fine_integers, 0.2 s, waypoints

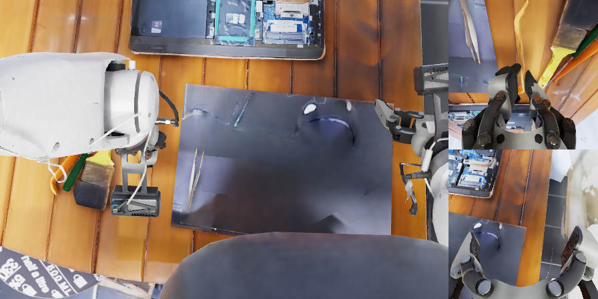R 463 -240 150, 82 12 -56, 16 -99 3, 121. L 373 186 79, 0 1 -100, -3 100 1, 5. Camera 171 37 953, 23 1 -97, 6 -100 0
46267,-23981,15028,-27147,-2409,-14526,12060,37307,18604,7944,482,-31377,-137,490

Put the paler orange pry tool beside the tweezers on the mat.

46267,-23981,15028,-27147,-2409,-14526,12060,36886,12158,7807,-745,-31382,-5,0
